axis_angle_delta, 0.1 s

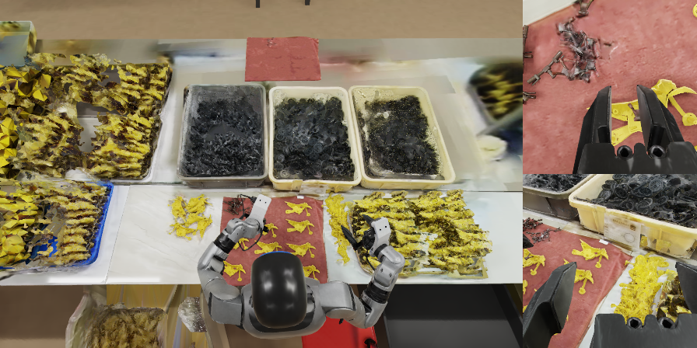R 242 -272 191, 87 40 -30, 39 -92 -8, 84. L 334 31 44, 51 -24 -83, -43 -90 -1, 21. Camera -102 47 1148, 50 -3 -87, -7 -100 -1

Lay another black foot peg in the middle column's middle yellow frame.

right position: 0.0 0.0 0.0
left position: 2.9 0.1 -0.1; rotation: -0.44 -0.90 0.03 3.2; gripper: 2.1
